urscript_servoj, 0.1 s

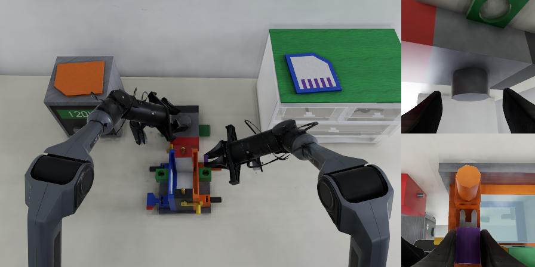R joints 14 127 -79 70 59 56, 381 -18 79, -3 82 -57, -100 -2 2, 20. L joints -12 136 -102 -54 47 -90, 515 72 73, 28 -64 -71, 91 40 0, 55. Camera 4 4 865, 51 0 -86, 1 -100 0
servoj([0.2442, 2.2194, -1.3791, 1.2304, 1.0334, 0.9712]) # right
rq_move(203) # right
servoj([-0.2037, 2.3716, -1.7865, -0.9403, 0.8243, -1.5763]) # left
rq_move(113) # left

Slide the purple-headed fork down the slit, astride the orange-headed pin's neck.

servoj([0.2435, 2.2367, -1.3772, 1.2381, 1.0237, 0.9445]) # right
rq_move(255) # right
